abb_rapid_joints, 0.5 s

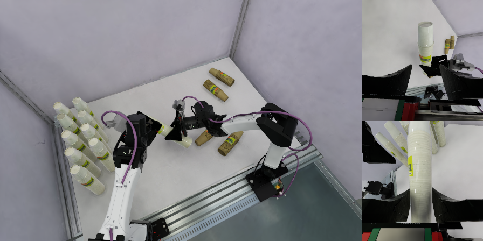R joints 36 101 51 36 -33 21, 324 52 158, 36 91 -20, 78 -41 -47, 49. L joints -29 73 69 -35 -8 -59, 320 123 253, 73 -27 -63, 27 -73 63, 80. Camera -98 181 1002, 47 -22 -86, -43 -90 0
T_ROB_R: MoveAbsJ [35.8,100.5,51.2,36.3,-32.6,21.5], vmax, fine, tool0;
T_ROB_R: g_MoveTo 48.9;
T_ROB_L: MoveAbsJ [-29.3,72.7,68.6,-35.2,-7.6,-58.5], vmax, fine, tool0;
T_ROB_L: g_MoveTo 80.5;

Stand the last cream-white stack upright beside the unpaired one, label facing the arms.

T_ROB_R: MoveAbsJ [36.6,100.2,51.3,39.3,-35.0,20.2], vmax, fine, tool0;
T_ROB_R: g_MoveTo 32.1;
T_ROB_L: MoveAbsJ [-29.6,73.1,69.4,-36.6,-7.7,-59.0], vmax, fine, tool0;
T_ROB_L: g_MoveTo 80.0;
